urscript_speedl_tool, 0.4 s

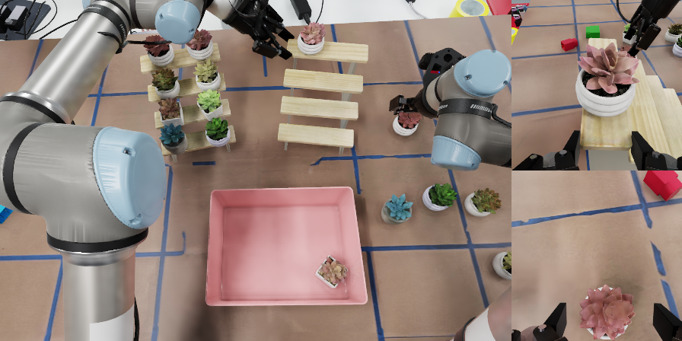R 373 731 483, 6 92 38, 99 0 -15, 84. L 54 624 614, 76 64 -11, -14 0 -99, 51. Camera 802, -4 91 41, 100 4 0

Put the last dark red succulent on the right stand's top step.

speedl(in_tool([-0.024, 0.001, 0.055, 0.00, 0.00, 0.00]), a=5) # right
rq_move(10) # right
speedl(in_tool([0.000, 0.000, 0.000, 0.00, 0.00, 0.00]), a=5) # left
rq_move(222) # left
